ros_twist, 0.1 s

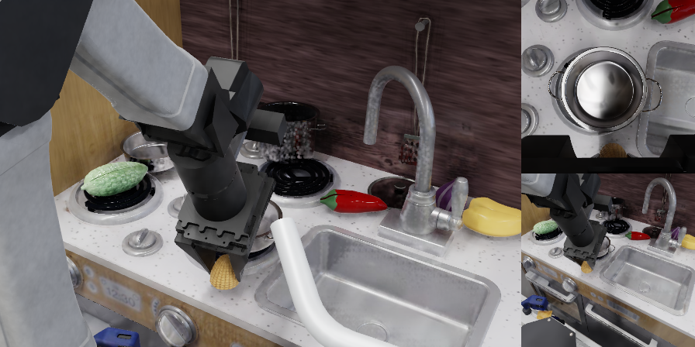R 301 48 99, 45 9 -89, 19 -98 0, 31. Camera -161 -281 584, 72 44 -53, 52 -86 0

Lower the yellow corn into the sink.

twist: {linear: {x: 0.046, y: -0.116, z: -0.024}, angular: {x: -0.03, y: 0.02, z: 0.02}}
gripper: {position: 0.000}
